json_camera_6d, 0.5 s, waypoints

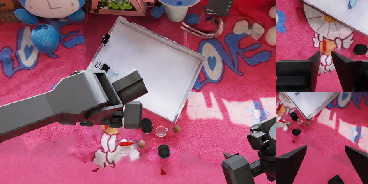R 233 123 546, -24 -6 97, 92 -35 20, 86. L -85 67 642, -1 25 97, 100 6 -1, 25. Camera 698, 0 -24 -97
{"right": {"position": [0.233, 0.123, 0.546], "rotation": [-0.322, -0.936, -0.140, 0.916, -0.346, 0.202], "gripper": 0.086}, "left": {"position": [-0.085, 0.067, 0.642], "rotation": [0.058, -0.967, 0.249, 0.998, 0.059, -0.007], "gripper": 0.025}}

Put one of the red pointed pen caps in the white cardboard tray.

{"right": {"position": [0.233, 0.123, 0.547], "rotation": [-0.321, -0.937, -0.138, 0.917, -0.344, 0.201], "gripper": 0.086}, "left": {"position": [-0.086, 0.078, 0.684], "rotation": [0.056, -0.967, 0.250, 0.998, 0.056, -0.008], "gripper": 0.026}}
